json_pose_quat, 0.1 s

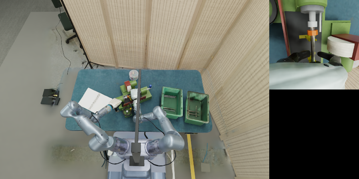R 495 52 126, 31 14 -94, 86 38 34, 17, tips 0 106 103, -20 123 130, -26 79 87, -42 75 79, -59 69 78. L 331 157 168, -18 -33 -93, 82 -56 4, 45, tips 4 86 124, 21 127 146, 30 69 105, 44 68 91, 58 62 77. Camera -152 -7 1407, 48 3 -88, 3 -100 -2
{"right": {"position": [0.495, 0.052, 0.126], "rotation": [0.093, 0.536, 0.826, 0.147], "gripper": 0.017, "thumb": [0.000, 0.106, 0.103], "index": [-0.020, 0.123, 0.130], "middle": [-0.026, 0.079, 0.087], "ring": [-0.042, 0.075, 0.079], "little": [-0.059, 0.069, 0.078]}, "left": {"position": [0.331, 0.157, 0.168], "rotation": [0.108, 0.870, 0.454, -0.158], "gripper": 0.045, "thumb": [0.004, 0.086, 0.124], "index": [0.021, 0.127, 0.146], "middle": [0.030, 0.069, 0.105], "ring": [0.044, 0.068, 0.091], "little": [0.058, 0.062, 0.077]}}

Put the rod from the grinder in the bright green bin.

{"right": {"position": [0.493, 0.056, 0.119], "rotation": [0.093, 0.532, 0.829, 0.145], "gripper": 0.024, "thumb": [0.000, 0.106, 0.102], "index": [-0.020, 0.122, 0.130]}, "left": {"position": [0.330, 0.161, 0.168], "rotation": [0.113, 0.860, 0.468, -0.165], "gripper": 0.053, "index": [0.021, 0.126, 0.146]}}
